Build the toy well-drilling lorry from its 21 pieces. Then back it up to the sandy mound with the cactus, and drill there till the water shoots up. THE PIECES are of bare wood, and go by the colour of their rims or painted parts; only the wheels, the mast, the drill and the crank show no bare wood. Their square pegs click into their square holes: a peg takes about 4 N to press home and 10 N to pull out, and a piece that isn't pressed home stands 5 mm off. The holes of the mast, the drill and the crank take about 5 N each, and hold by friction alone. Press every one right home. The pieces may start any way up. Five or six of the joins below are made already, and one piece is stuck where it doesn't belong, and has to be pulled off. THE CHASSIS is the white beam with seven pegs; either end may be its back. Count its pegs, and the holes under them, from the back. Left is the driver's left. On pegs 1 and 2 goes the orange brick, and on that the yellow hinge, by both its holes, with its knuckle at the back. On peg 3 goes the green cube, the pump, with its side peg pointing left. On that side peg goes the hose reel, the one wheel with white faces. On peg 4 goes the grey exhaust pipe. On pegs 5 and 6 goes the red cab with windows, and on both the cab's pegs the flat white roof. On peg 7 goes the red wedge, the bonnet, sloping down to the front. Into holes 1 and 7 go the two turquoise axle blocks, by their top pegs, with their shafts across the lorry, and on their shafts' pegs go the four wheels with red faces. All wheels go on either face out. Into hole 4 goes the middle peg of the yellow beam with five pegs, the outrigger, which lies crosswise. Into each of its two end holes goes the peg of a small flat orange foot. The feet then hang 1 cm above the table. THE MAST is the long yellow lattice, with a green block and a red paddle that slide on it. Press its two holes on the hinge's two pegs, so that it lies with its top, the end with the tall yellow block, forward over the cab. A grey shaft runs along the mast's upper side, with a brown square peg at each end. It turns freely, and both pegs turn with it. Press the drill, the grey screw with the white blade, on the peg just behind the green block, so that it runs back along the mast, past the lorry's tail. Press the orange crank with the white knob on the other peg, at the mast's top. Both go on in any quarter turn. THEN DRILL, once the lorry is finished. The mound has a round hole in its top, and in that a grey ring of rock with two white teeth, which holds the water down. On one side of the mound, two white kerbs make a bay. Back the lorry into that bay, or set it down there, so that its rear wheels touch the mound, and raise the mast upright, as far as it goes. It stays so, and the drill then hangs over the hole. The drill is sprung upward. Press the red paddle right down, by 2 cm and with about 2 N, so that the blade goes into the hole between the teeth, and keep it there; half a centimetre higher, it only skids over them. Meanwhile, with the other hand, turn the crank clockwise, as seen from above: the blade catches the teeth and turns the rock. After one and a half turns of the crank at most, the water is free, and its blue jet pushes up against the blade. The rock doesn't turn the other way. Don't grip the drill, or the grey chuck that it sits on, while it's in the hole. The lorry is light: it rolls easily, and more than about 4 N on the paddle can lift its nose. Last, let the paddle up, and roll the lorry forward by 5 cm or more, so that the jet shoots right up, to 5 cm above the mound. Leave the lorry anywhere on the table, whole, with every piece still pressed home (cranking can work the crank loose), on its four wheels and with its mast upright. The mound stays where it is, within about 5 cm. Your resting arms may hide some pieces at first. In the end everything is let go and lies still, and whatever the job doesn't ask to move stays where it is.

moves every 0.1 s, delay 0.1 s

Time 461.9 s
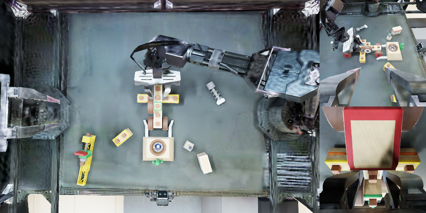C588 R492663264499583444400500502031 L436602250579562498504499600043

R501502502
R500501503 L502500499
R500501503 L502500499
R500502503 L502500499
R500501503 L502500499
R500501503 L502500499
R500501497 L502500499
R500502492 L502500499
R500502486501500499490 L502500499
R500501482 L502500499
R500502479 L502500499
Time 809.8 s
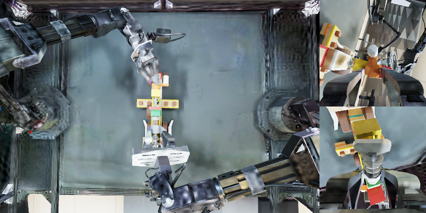C588 R491635238481576563596527498025 L492635271546514412474597502024

R495492545507507503490 L499504473501508502490
R499494541509511503490 L500504473501508501490
R498494541509508503490 L500504473501507501490
R494495539508503502490 L500504473501507501490
R494493539506504502490 L500505473501508501490
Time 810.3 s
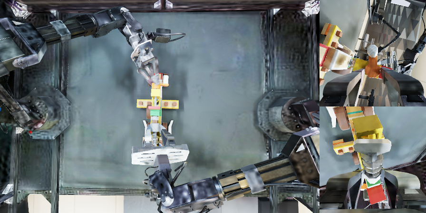C588 R490634239480574564596528498025 L492635271546514412474597502025

R497491539504507502490 L500504472501508501490
R500494526501506501490 L501502481501505500490
R501497513498505500490 L502501489501502500490
R502499504496503500490 L502501494501501500490
R502501492495501500490 L501500499501500499490
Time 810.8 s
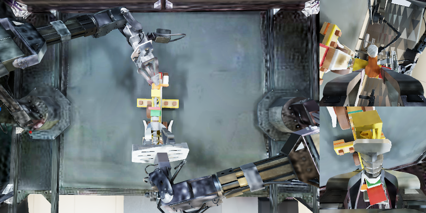C588 R491635240481575563596527497025 L492635271546515412474596502025

R501501493497500500490 L500500498
R500500494 L500500498
R499500496
R499500496
R499500497
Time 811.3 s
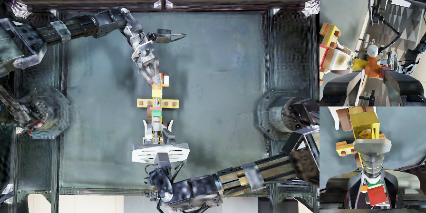C588 R491635240482577561596526495025 L493635270546515412474597503025

R499499496
R499500497
R499500497
R499499497
R499499497
R499500497
R499500496
R499499497
R499500497
R499500497
R499499503502500501490 L500500497
R498497508503501501490 L499501494500502501490
R497496514504501501490 L499501491
R496495518505502501490 L499501488500503501490
R496494523506502501490 L499502485500504501490
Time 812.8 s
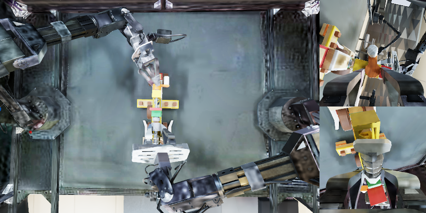C588 R491635240482577561596526495025 L493635270546515412475597503025

R496493529507504502490 L498502483500505501490
R495493534508504502490 L498502480500506502490
R494491539509505502490 L499503477500507502490
R494491544509506502490 L499504474500508502490
R495491549510507501490 L499505470501509502490
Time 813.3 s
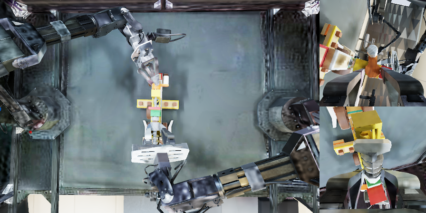C588 R490634240481576563596527497025 L492635271546514412475597503025

R497490547508509501490 L499505470501509502490
R499488546506512501490 L500504470501509502490
R495489546506507502490 L499505470500509502490
R492490546505502502490 L500505470500509502490
R495494546508506502490 L500505470501508502490
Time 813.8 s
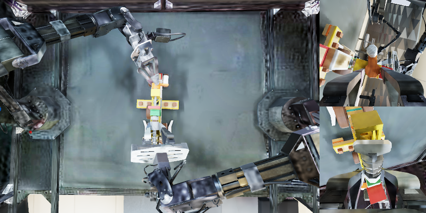C588 R490634241481575564596527497025 L492635271545515412475597503025

R501496547512513502490 L501505470500508502490
R498495547512509502490 L502504470500508502490
R493495545510502501490 L501504471500508502490
R495493545506504501490 L500504470500508502490
R498490546504509501490 L501503469500508502490
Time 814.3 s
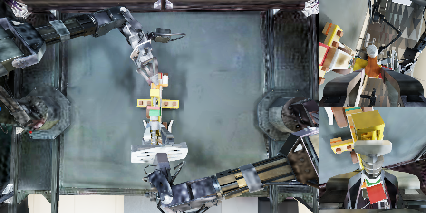C588 R489635241479572566596528500025 L492635271545515412474597504025

R501493531501508500490 L503502479500504501490
R503497516497505500490 L504501489499501501490
R503500505496503500490 L503501493499500500490
R502502494495501500490 L502500499499499500490
R502502495497501499490 L502500498
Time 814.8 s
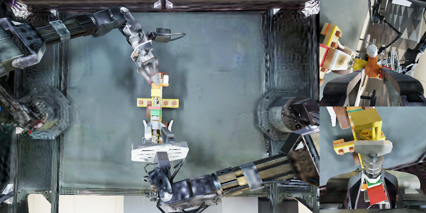C588 R490635241482575564596527496025 L492635271546515412475597504025

R501501497 L501500497
hold
hold
hold
hold
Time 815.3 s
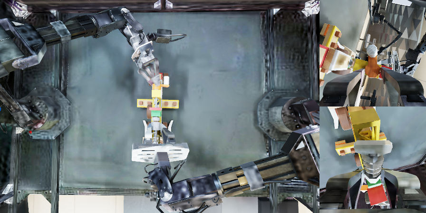C588 R491635240483577562596526495025 L493635270546516412475597504025

hold
hold
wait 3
R499500505501500501490 L500500497500501500490
R498497511503501501490 L500501494500502501490
R498496516504502501490 L500501492
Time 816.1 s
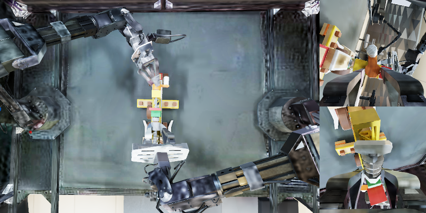C588 R491635240482577562596526495025 L493635270546515412475597503025

R498496520504503501490 L500502488500504501490
R498495525505503501490 L499502486500505501490
R498494530505504501490 L499502483501506501490
R497494535506505501490 L500503480501506501490
R497492539507506501490 L500504477501507501490
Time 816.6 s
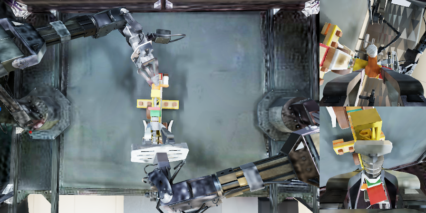C588 R490634241481575563596527496025 L492635270546514412474597502025

R496491543508506501490 L500503475501508501490
R496489547508507502490 L500504472501509501490
R496489550508508502490 L500505469501510501490
R495487556509508502490 L500505466501511502490
R498486555506511502490 L500505466501510501490
